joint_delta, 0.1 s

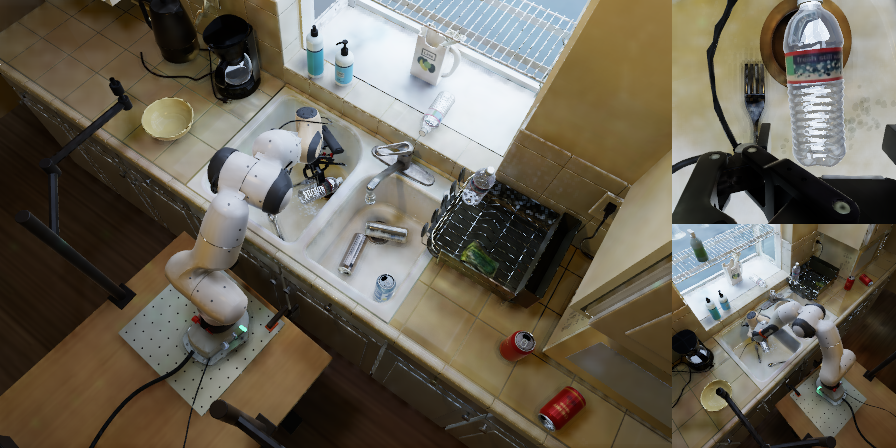R joints 2 33 13 -109 -18 138 -130, 597 139 -136, -4 -9 -99, -38 -92 10, 88. Camera -113 -530 1410, 35 28 -89, 64 -77 1

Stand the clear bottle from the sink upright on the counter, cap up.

R482541505526507508468500
